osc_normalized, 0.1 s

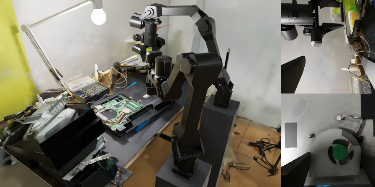R 402 -213 155, 11 -6 -99, -23 -97 4, 61. L 302 -44 190, 74 -67 -4, -3 3 -100, 75. Camera -144 737 594, 45 -73 -51, -85 -53 0

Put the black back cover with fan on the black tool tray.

[-0.047, -0.133, -0.013, -0.029, -0.013, -0.227, -0.12, 0.000, 0.000, 0.000, 0.000, 0.000, 0.000, -0.77]
